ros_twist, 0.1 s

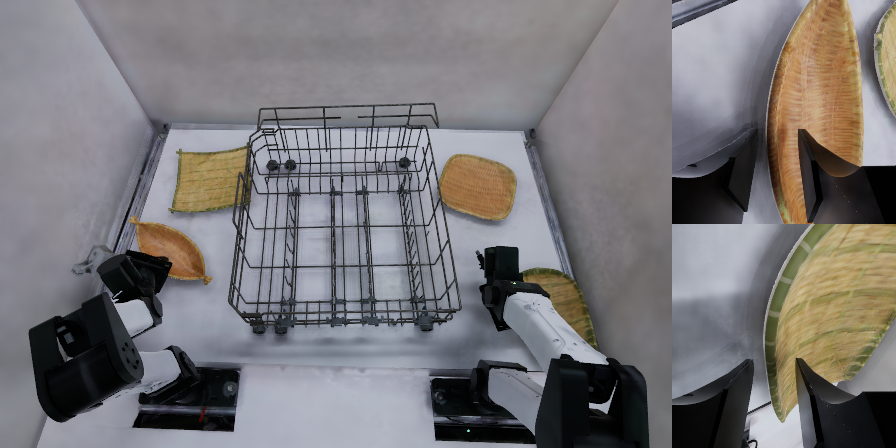R 163 -411 34, 23 -51 -83, 16 -82 55, 34. L 272 445 28, 73 42 -55, 69 -49 54, 34. Camera -89 -16 873, 50 3 -86, 3 -100 -1

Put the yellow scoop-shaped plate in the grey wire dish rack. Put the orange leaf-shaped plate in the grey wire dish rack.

right_twist: {linear: {x: -0.003, y: 0.002, z: 0.005}, angular: {x: 0.00, y: 0.00, z: 0.00}}
right_gripper: {position: 0.034}
left_twist: {linear: {x: 0.000, y: 0.000, z: 0.000}, angular: {x: 0.00, y: 0.00, z: 0.00}}
left_gripper: {position: 0.034}
